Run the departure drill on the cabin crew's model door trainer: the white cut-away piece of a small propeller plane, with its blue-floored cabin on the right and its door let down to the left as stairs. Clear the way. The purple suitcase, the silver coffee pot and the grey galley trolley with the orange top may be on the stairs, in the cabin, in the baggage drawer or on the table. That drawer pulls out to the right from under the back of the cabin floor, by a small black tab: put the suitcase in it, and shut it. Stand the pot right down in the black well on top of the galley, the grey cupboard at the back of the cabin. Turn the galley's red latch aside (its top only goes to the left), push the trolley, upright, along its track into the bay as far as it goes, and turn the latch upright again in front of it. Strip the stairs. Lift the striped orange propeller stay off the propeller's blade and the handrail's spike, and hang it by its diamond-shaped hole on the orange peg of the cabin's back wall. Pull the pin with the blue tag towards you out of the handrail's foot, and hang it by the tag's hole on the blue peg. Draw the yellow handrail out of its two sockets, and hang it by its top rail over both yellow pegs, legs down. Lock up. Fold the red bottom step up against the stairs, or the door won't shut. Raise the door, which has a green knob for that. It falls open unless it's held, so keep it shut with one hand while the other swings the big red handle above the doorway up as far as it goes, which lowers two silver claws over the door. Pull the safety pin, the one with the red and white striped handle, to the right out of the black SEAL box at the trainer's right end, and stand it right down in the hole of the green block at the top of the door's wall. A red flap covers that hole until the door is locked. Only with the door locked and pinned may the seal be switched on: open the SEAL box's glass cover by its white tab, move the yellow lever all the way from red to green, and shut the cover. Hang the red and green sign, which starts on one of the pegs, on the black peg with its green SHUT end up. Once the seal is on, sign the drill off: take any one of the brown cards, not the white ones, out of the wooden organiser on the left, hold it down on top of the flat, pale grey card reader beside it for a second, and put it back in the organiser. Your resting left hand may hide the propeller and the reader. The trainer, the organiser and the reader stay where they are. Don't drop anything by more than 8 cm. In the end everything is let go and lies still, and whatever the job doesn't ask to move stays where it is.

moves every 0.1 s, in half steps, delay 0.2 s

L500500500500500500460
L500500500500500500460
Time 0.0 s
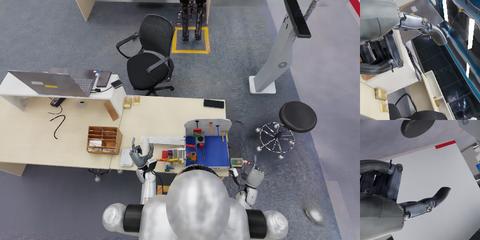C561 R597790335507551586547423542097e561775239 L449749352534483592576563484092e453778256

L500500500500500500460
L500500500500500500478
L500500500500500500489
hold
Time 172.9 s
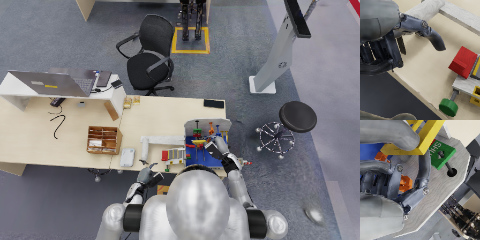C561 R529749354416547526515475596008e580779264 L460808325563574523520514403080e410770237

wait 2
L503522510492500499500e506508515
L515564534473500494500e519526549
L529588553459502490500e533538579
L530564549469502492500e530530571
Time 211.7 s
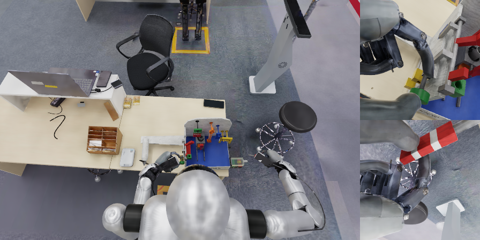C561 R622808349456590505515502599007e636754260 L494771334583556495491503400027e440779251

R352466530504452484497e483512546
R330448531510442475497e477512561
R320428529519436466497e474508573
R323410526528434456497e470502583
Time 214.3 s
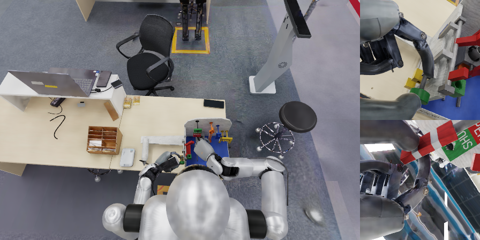C561 R518756346534553578410495542006e599741314 L494771334583556495491503400027e440779251

R463496487505494493497e462488511
R488496496
hold
hold
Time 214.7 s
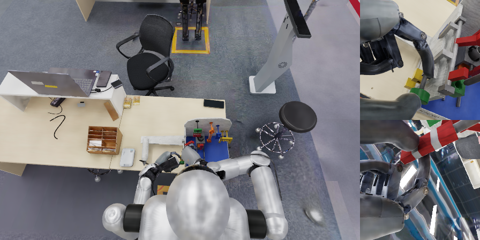C561 R511756344533549581408499538006e590738318 L494771334583556495491503400027e440779251

hold
R498500500502484500507
R498502500502468500500
R509498507502464498500
R511498510502464498500
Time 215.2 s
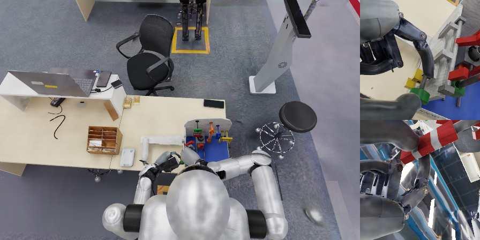C561 R509756342519549585403499523006e595735318 L494771334583556495491503400027e440779251

R509502507502464500500
R509504509502466500500
R509504507502466498500
R507502509502464498500
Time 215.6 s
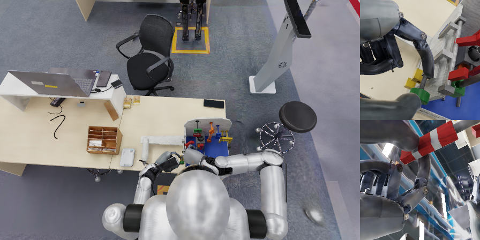C561 R509756342497548588400498497006e603732317 L494771334583556495491503400027e440779251

R507502509502464500500
R507502509502466500500e520508489
R505504507502464498500e509512491
R502508502500464498500
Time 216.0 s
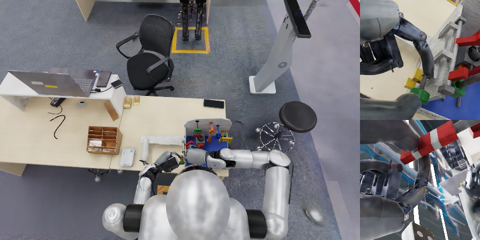C561 R509756343472546584405499470006e609730316 L494771334583556495491503400027e440779251

R501506504500464500500
R501502506500464500500
R499504506502468500500
R497504504502470500500e479508507
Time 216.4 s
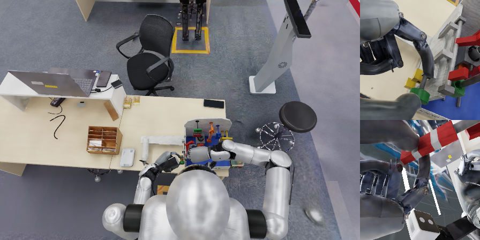C561 R509757343448546572418499442006e608731316 L494771334583556495491503400027e440779251

R498506500500482500500e484514502
R496510499
R499512496
R500508498
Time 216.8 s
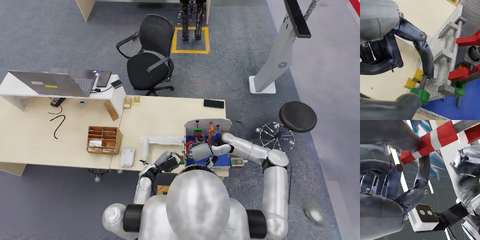C561 R509758343441545567425500434006e606731317 L494771334583556495491503400027e440779251

R500508500
R500510500
R500512498
R500510500
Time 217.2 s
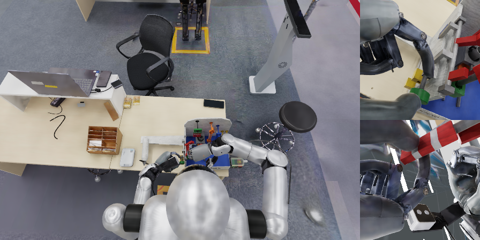C561 R509759343440545566425499434006e606732316 L494771334583556495491503400027e440779251

R502510500
R502510500
R502512500
R500508502
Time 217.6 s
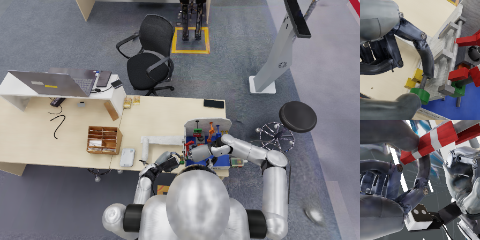C561 R509761343440545566425499433006e606733316 L494771334583556495491503400027e440779251

R500510502
R502510500
R502512500
R500508500
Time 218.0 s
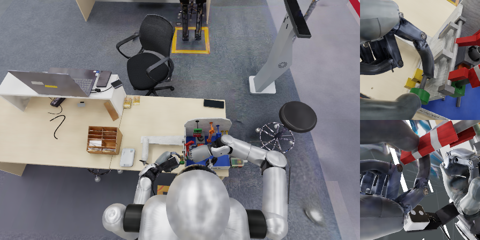C561 R509762343440545566425499433006e606733316 L494771334583556495491503400027e440779251

R502510500
R502510500
R502512500
R500510500
